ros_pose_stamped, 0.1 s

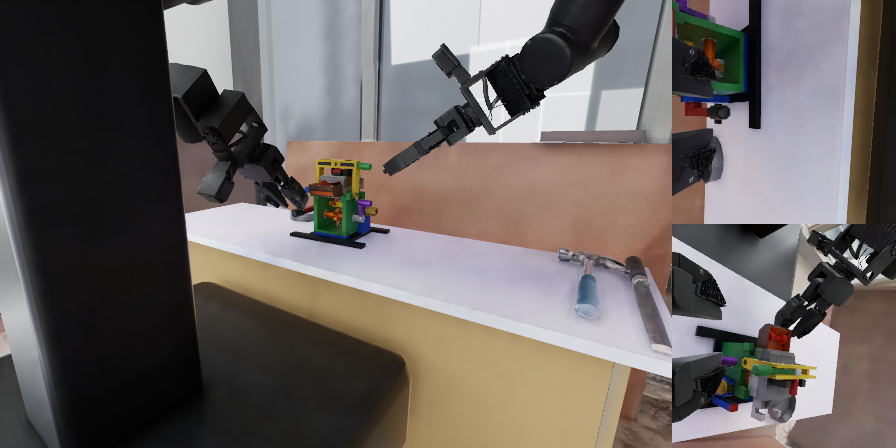R 264 -156 169, -19 80 -57, 97 23 0, 35. L 203 57 83, 69 3 -73, -5 100 0, 32. Camera -368 -459 231, 80 55 -25, 57 -82 0
right_pose: {position: {x: 0.2642, y: -0.1555, z: 0.1693}, orientation: {x: -0.548, y: -0.697, z: -0.287, w: 0.363}}
right_gripper: {position: 0.0349}
left_pose: {position: {x: 0.2030, y: 0.0572, z: 0.0826}, orientation: {x: -0.025, y: 0.929, z: 0.008, w: 0.369}}
left_gripper: {position: 0.0324}

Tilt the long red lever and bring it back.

right_pose: {position: {x: 0.2642, y: -0.1553, z: 0.1693}, orientation: {x: -0.548, y: -0.697, z: -0.287, w: 0.363}}
right_gripper: {position: 0.0357}
left_pose: {position: {x: 0.2084, y: 0.0569, z: 0.0796}, orientation: {x: -0.025, y: 0.928, z: 0.007, w: 0.371}}
left_gripper: {position: 0.0333}
